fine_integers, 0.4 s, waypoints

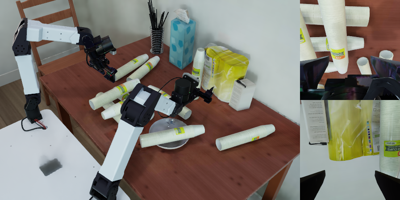R 620 -159 183, 99 15 -7, -14 99 9, 80. L 339 183 158, 34 -1 -94, -1 100 -1, 82. Camera -237 -854 988, 48 60 -64, 78 -62 0
62048,-15900,18287,-521,16422,1837,8000,33905,18281,15777,-169,27929,-111,8201

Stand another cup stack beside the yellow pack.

62007,-15902,18333,-546,16409,1883,7966,35188,15282,14575,-651,30782,-19,8166
